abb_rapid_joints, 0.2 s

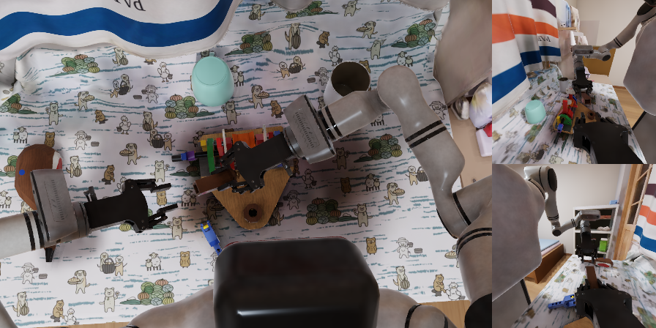R joints 40 109 -100 -65 -78 -86 -269, 244 59 193, -31 87 -38, 94 34 0, 24. L joints 10 -105 62 104 82 106 -106, 214 160 203, 23 -85 -47, -96 -27 2, 33. Camera 109 28 964, 20 -1 -98, -7 -100 0
T_ROB_R: MoveAbsJ [39.6,108.6,-100.1,-65.3,-77.8,-86.2,-268.8], vmax, fine, tool0;
T_ROB_R: g_MoveTo 23.8;
T_ROB_L: MoveAbsJ [9.8,-104.9,62.0,104.4,82.5,105.8,-106.3], vmax, fine, tool0;
T_ROB_L: g_MoveTo 32.7;

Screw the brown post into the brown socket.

T_ROB_R: MoveAbsJ [39.6,108.6,-100.0,-65.4,-77.8,-86.3,-268.8], vmax, fine, tool0;
T_ROB_R: g_MoveTo 0.0;
T_ROB_L: MoveAbsJ [10.5,-106.4,61.5,106.3,82.7,106.0,-93.3], vmax, fine, tool0;
T_ROB_L: g_MoveTo 33.9;
